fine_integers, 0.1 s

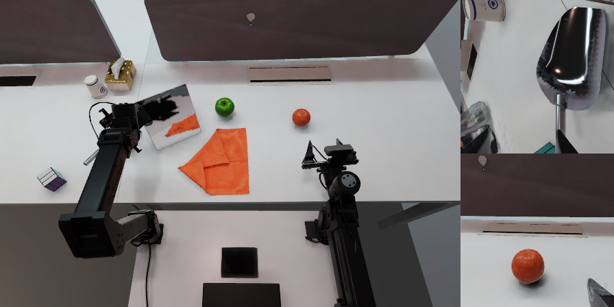R 247 -288 160, 100 5 0, 5 -100 1, 88. L 310 403 176, 54 54 -64, -46 -45 -77, 47. Camera -161 14 899, 46 1 -89, -2 -100 -2
24692,-28810,15956,-22010,-674,-21945,8780,31036,40287,17603,-21228,8847,-4051,4665

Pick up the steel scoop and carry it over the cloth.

24693,-28813,15962,-22009,-672,-21947,8780,26594,45569,14271,-20982,7719,-2083,4589
